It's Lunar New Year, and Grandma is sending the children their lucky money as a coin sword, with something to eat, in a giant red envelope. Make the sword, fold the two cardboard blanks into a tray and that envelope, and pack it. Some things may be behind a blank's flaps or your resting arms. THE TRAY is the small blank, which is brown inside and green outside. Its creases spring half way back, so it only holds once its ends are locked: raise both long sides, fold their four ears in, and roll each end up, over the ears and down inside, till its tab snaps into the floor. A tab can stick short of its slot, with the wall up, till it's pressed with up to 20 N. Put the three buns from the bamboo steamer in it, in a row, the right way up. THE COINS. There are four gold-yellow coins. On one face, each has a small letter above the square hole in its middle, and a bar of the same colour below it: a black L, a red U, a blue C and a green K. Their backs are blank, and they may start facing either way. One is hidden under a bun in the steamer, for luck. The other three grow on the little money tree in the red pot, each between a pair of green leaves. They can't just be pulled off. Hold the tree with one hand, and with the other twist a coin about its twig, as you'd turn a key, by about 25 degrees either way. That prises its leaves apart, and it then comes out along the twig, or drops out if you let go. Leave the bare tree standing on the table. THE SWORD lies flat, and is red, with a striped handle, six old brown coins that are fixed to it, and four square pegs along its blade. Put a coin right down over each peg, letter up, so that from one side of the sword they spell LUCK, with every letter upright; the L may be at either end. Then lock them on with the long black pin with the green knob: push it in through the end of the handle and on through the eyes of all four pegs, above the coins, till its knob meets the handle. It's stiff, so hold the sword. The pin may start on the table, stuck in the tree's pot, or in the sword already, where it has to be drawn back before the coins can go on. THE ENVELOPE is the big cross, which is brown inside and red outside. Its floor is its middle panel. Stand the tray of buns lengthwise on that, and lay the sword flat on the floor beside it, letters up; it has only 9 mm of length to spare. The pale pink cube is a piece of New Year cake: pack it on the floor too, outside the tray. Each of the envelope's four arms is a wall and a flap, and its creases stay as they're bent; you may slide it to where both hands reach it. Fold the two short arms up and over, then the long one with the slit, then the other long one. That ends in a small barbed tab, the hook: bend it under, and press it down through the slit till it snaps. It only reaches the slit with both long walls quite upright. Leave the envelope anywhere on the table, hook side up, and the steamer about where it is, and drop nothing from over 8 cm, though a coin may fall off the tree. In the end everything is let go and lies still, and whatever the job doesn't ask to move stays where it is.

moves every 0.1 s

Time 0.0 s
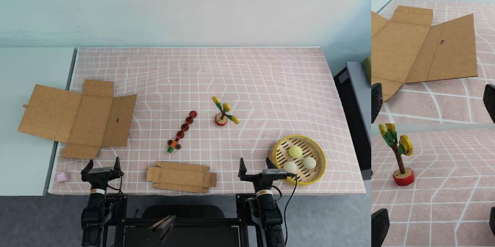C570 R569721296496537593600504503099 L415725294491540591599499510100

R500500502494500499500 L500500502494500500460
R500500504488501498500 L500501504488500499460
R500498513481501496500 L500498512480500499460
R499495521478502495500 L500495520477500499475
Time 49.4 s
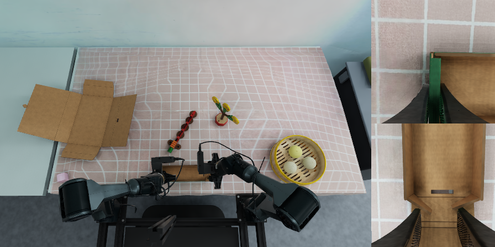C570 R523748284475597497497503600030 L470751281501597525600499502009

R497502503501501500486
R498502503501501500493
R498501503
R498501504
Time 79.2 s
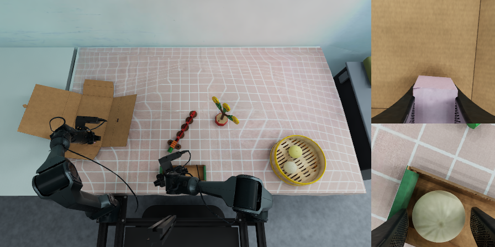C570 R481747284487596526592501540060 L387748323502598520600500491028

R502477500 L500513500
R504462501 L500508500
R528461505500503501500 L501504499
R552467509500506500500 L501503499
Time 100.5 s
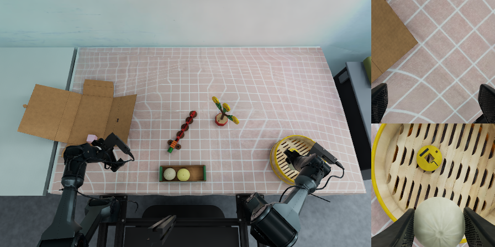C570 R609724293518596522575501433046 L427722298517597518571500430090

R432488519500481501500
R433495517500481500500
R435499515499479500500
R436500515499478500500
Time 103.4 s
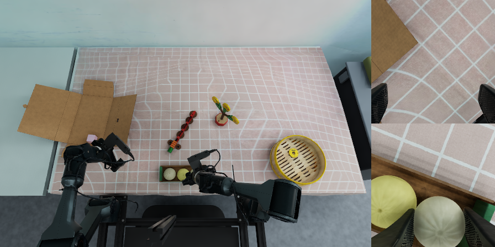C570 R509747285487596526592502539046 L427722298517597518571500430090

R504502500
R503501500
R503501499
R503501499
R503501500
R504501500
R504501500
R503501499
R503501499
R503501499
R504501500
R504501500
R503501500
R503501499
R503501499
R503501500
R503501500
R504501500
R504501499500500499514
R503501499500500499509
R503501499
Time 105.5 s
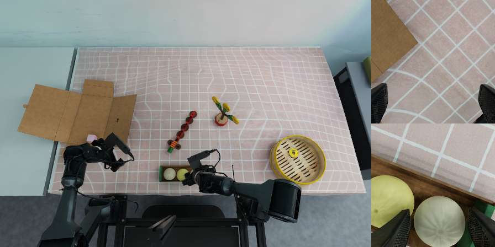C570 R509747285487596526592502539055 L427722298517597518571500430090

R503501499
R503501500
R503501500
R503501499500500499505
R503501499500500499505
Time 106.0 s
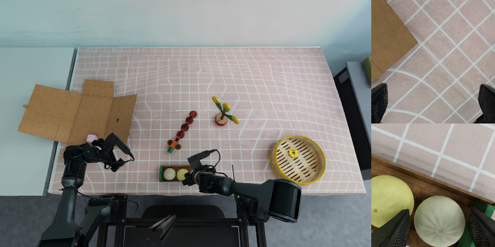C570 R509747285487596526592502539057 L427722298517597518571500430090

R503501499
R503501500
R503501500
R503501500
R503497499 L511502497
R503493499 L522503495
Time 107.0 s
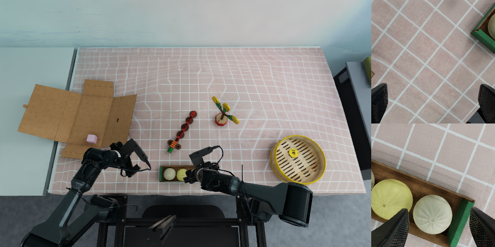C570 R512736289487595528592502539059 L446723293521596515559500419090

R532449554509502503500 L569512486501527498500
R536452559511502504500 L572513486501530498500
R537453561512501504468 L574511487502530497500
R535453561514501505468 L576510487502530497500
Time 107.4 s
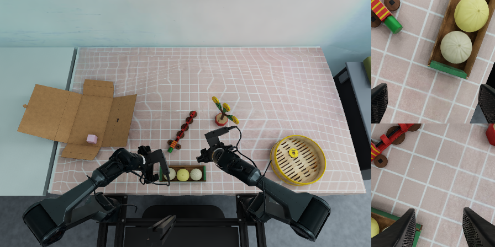C570 R525722308486591538594500535038 L469728288526596507528499404090

R534452562514501506482 L577510486502527497500
R533451562514501506500 L577512485502524497500
R533450563513500506500 L560519488501515497500
R533450563512500505500 L544525492500507497500
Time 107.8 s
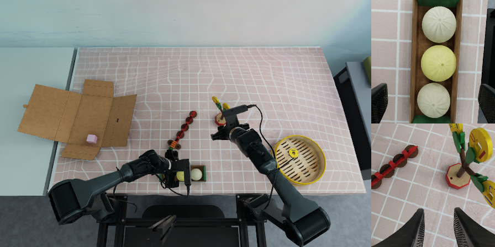C570 R536709326483585549595501532028 L489731284528596501504500400090

R527465554508499503500 L525520496
R522478543505498501500 L514511498
R512490524 L507504499
R505494511 L505502499
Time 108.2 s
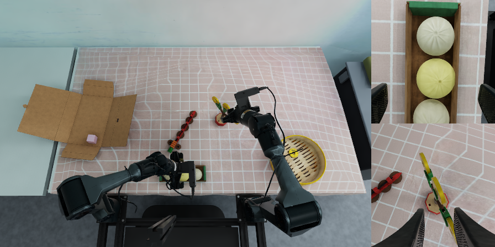C570 R545701342481582554594500533028 L494736283529596500502500400090

R500495504 L505502499
R500495502 L505502499
R500496502 L504502499
R500496502 L504502499
R500495502 L504502499
R500496502 L504502499
R500496502 L504502499
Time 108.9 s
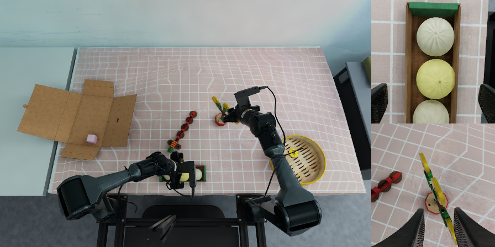C570 R545701342481582554594500533028 L494736283530595500502500400090

R499495502 L504502499
R500496502 L503502499
R500496502
R499496502
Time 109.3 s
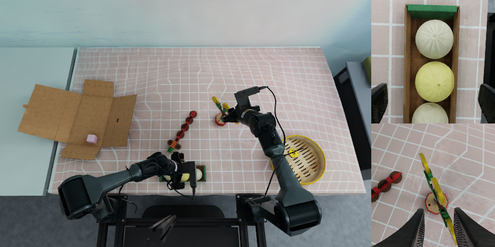C570 R545701342481582554594500533028 L495736282530595500502500400090

R500495502
R500495502
R500496502
R499496502
R500495502
R500495502
R500495503
R499496502
R499495502
R500496502
R499496502
R499495502
R500495502 L499508501
R500495502 L499516502
R499496502 L499522502500501501500
R499496502 L497526502
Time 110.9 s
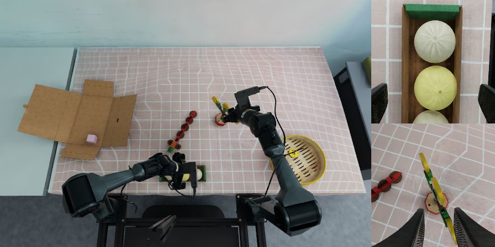C570 R545701342481582554594500533028 L496740283531595500501500400090

R499496502 L496525502
R499495502 L496523501
R499495502 L496522501
R500496502 L496522501
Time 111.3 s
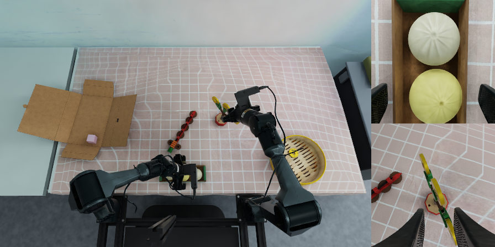C570 R545700342480582554594500533028 L496747282530595500500500400090

R500497502 L496516501
R500497502 L495509501
R500497502 L495504501
R500497502 L495503501
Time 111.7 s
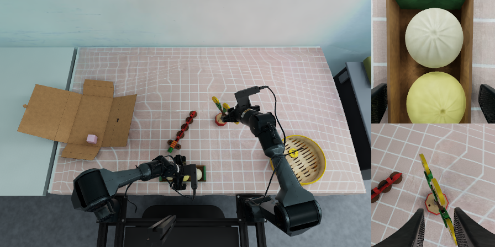C570 R545700342480582554594500534028 L496750282531595500500500400090

R500497502 L494503501500499501473
R500497501 L494503501500499501473
L494503501500499501486
L494503500499500501495
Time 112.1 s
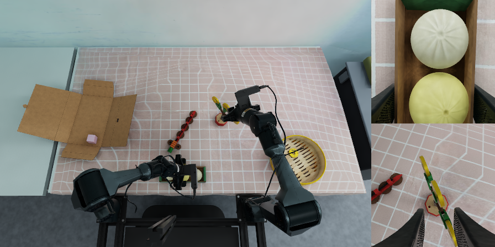C570 R545700342480581555594501534028 L497750283531595501500501400068

L494503500499500501495
L494503499499500502495
L494503500499500502505
L494503500
L494503500
L494503499
L494489499
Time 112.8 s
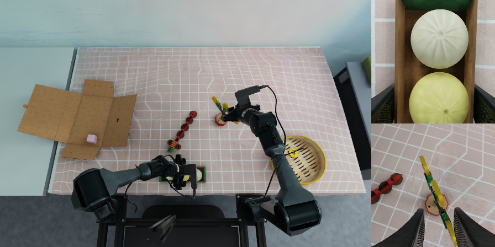C570 R545700342480581555594501534028 L497750283531595500500500400068

L494474499
L494452500500498501500
L497433501501496500500
L491432514501490499500
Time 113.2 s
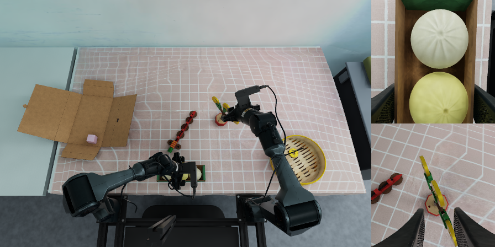C570 R545700342480581555594501534028 L495737283529596500503499400068

L483439525501486499500
L471461540501483500500
L462478553501481500500
L459488560501479500500
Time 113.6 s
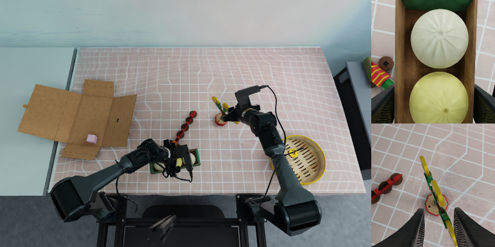C570 R545700342480581555594501534028 L487726296528596505523499403068

L459491561502479500500
L461491560502478499500
L461494559501476499500
L460495559500475499500
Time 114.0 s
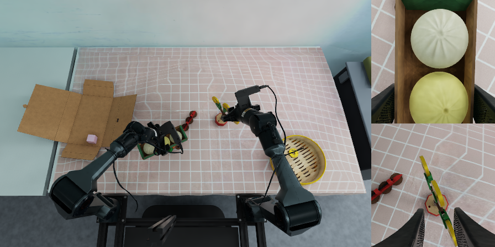C570 R545700342480581555594501534028 L474725316526596514547500412068

L460494559500474499500
L454494554500473499500
L449494549500473499500
L440495539501473500500
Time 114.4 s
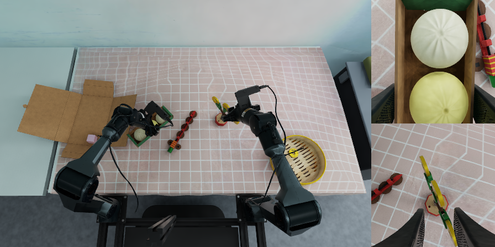C570 R545700342480581555594501534028 L459725334521596520571499430068

L435495531501473500500
L431494524501474501500
L429494522501474501500
L429493521501475501500
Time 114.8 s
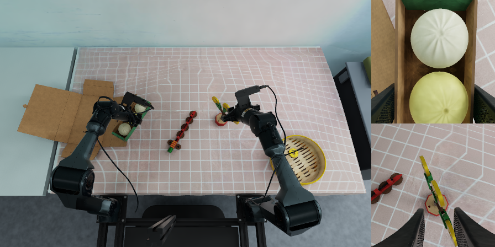C570 R545700342480581555594501534028 L437725343514596525589499454068

L428494520501476500500
L429494519501479500500
L429494519501480501500
L430493518501482501500
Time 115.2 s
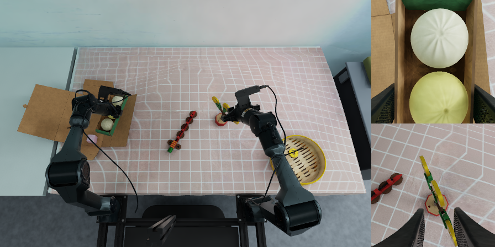C570 R545700342480581555594501534028 L414726350507596528597499477068

L430493518501484501500
L438506515501489501500
L447519513501494501500
L468530508
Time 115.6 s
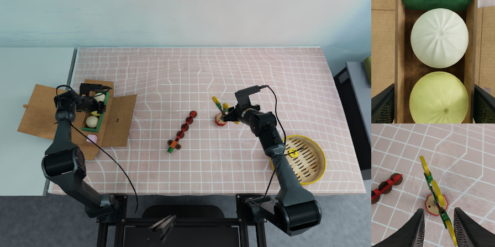C570 R545700342480581555594501534028 L394731354503596527599500490068

L484533507
L494519506503500500500
L498506504503500500500
L498497504503499500500
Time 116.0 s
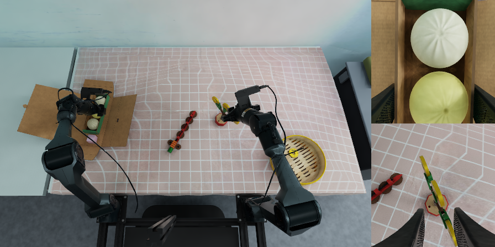C570 R545700342480581555594501534028 L392739355504596527599499489068

L498494503503499501500
L498494503
L499494502
L498494502
L498494502
L498493502
L498493502
L498494502
L498493502
L498493502
L498494502
L498494502
L498493502
L498493502
L498493502
L498494502
L498493502
L498494502
L498494502
L498494502
L498494502
L498494501
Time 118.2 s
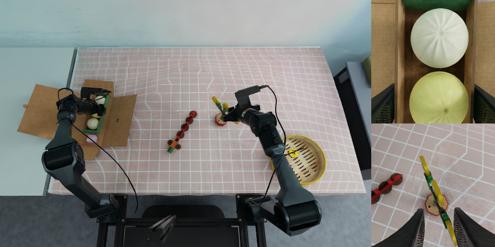C570 R545700342480581555594501534028 L392739355504596528599499490068

L498502502
L498510502
L498517502
L498522502
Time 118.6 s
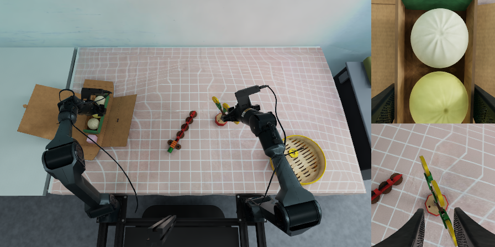C570 R545700342480581555594501534028 L392742356502596530600500490068

L499521501
L499516500
L499512500
L499511501
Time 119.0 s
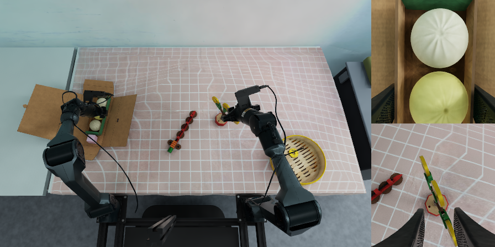C570 R545700342480581555594501534028 L392747356503596529600500490068

L499511500
L499512500
L499509499
L500506500
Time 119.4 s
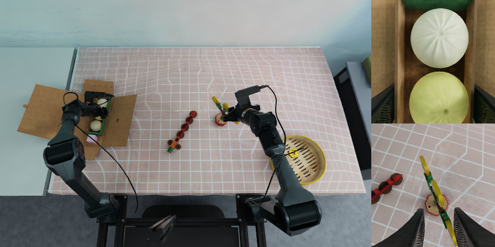C570 R545700342480581555594501534028 L391749356502595530600501490068

L500505499
L500505498
L500505498499500499517
L500505498499500499517
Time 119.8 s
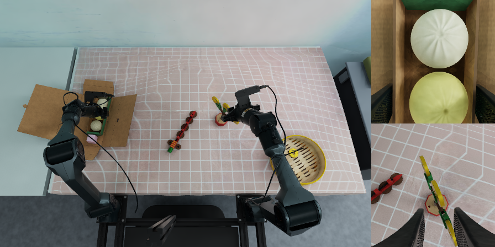C570 R545700342480581555594501534028 L391749356502595531600501490079

L500505498499500499509
L500505497
L500505497
L499505497
L499505497
L499505497
L500499497
L500493497
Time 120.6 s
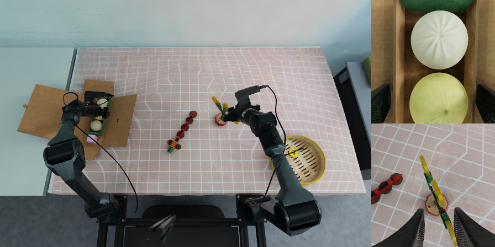C570 R545700342480581555594501534028 L391749357503595531599500490084

L500477497502500501500
L500463496505500502500
L516450497510504504500
L534446495512507506500
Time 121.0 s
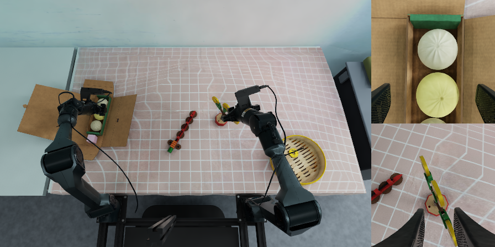C570 R545700342480581555594501534028 L393736357500592539599504489084

L555456495512511507500
L569465498513514507500
L574473499514515507500
L575476499516515506500
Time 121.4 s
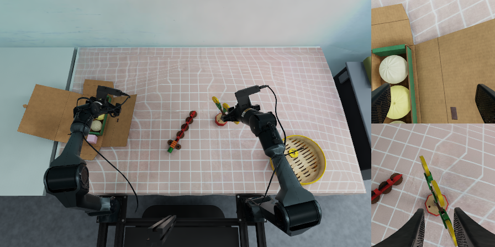C570 R545700342480581555594501534028 L416724357501585553596514475084

L576481500517515503500
L577485500517516501500
L578490500516517498500
L580494499515517497500
